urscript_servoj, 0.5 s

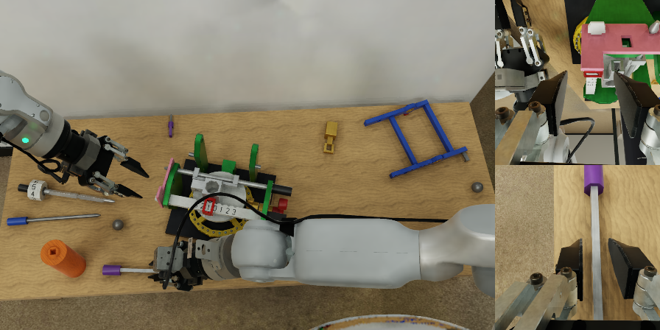R joints 1 72 -70 87 47 -22 -6, 344 224 239, 7 72 -69, 100 -8 2, 26. L joints -34 -35 76 -73 140 12 -72, 469 222 392, -16 -60 -78, 96 -27 1, 43. Camera 129 45 1214, 41 -3 -91, -6 -100 0
servoj([0.0203, 1.2587, -1.2262, 1.5233, 0.8135, -0.3786, -0.1007]) # right
rq_move(186) # right
servoj([-0.5959, -0.6079, 1.3288, -1.2658, 2.4372, 0.2148, -1.2601]) # left
rq_move(143) # left

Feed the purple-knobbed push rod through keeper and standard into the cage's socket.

servoj([0.0164, 1.2668, -1.2280, 1.5072, 0.8131, -0.3723, -0.1019]) # right
rq_move(255) # right
servoj([-0.6521, -0.6050, 1.3883, -1.2549, 2.4015, 0.2336, -1.2664]) # left
rq_move(142) # left
